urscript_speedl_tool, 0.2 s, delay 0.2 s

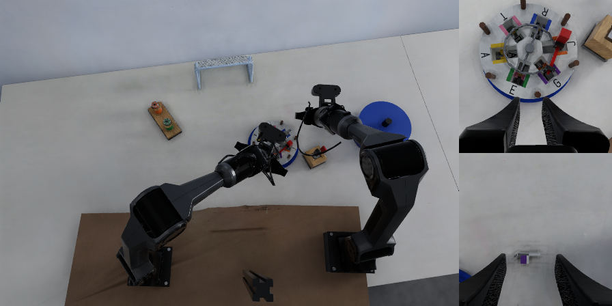R 277 932 453, 2 87 49, 100 1 -6, 50. L 96 904 297, 21 92 33, 84 0 -54, 24. Camera 991, -1 95 33, 100 1 0

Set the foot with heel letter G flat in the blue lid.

speedl(in_tool([-0.008, -0.008, 0.017, 0.00, 0.01, -0.01]), a=5) # right
rq_move(127) # right
speedl(in_tool([0.000, 0.004, -0.001, 0.00, 0.00, 0.00]), a=5) # left
rq_move(194) # left
